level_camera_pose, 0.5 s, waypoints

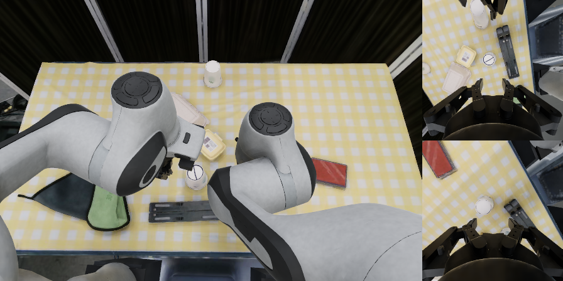R 94 702 191, 1 100 -1, -62 0 -79, 78. L -104 632 207, 0 100 1, -27 1 -96, 49. Camera 841, -1 92 38, 100 1 0
R524676298501600499438500421078 L474658302500600501473501404049

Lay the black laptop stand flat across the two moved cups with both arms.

R514688280500600500500500400079 L468677288500600500488500401078
